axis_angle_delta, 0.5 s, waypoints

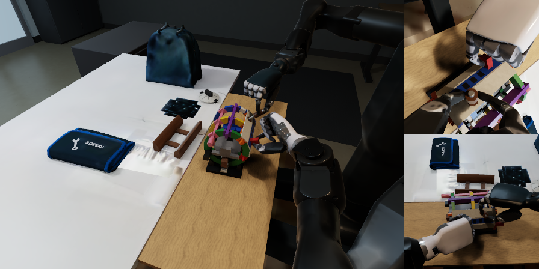R 364 -5 167, 8 49 -87, 37 80 48, 15, tips 9 94 175, 10 131 186, -6 89 119, -24 94 123, -44 99 121. L 360 65 112, 84 -7 -54, -2 -100 8, 12, tips -13 106 175, -12 144 177, 3 103 116, 23 104 115, 41 111 118. Camera 312 608 570, 28 -72 -63, -93 -36 0

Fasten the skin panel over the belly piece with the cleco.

right position: 0.7 0.0 -0.9; rotation: -0.09 0.63 0.77 0.2; gripper: 0.0; thumb: 0.0 0.0 0.0; index: 0.0 0.0 0.0; ring: 0.0 0.0 0.0
left position: 0.1 -0.1 0.3; rotation: -0.65 -0.71 0.26 0.6; gripper: 0.0; thumb: 0.0 -0.1 0.0
